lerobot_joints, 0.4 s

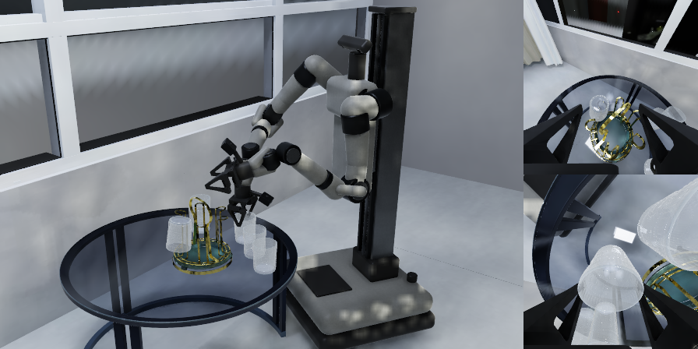R joints -36 25 -63 -97 -49 10 -82, 410 7 84, -1 -1 -100, 65 76 -1, 76. L joints 7 6 6 -138 1 58 -32, 555 149 302, 85 -43 -31, -42 -90 11, 88. Camera 948 1706 901, -32 -88 -34, -94 34 0
{"right_j1.pos": -35.8, "right_j2.pos": 24.7, "right_j3.pos": -62.6, "right_j4.pos": -97.4, "right_j5.pos": -48.6, "right_j6.pos": 9.7, "right_j7.pos": -81.7, "right_grip.pos": 85, "left_j1.pos": 7.0, "left_j2.pos": 6.4, "left_j3.pos": 5.6, "left_j4.pos": -137.6, "left_j5.pos": 0.5, "left_j6.pos": 58.1, "left_j7.pos": -32.4, "left_grip.pos": 98}

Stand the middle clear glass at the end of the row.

{"right_j1.pos": -36.9, "right_j2.pos": 24.0, "right_j3.pos": -63.8, "right_j4.pos": -95.8, "right_j5.pos": -47.7, "right_j6.pos": 9.5, "right_j7.pos": -80.0, "right_grip.pos": 39, "left_j1.pos": 9.7, "left_j2.pos": 8.3, "left_j3.pos": 7.4, "left_j4.pos": -139.8, "left_j5.pos": 2.2, "left_j6.pos": 54.2, "left_j7.pos": -35.7, "left_grip.pos": 100}
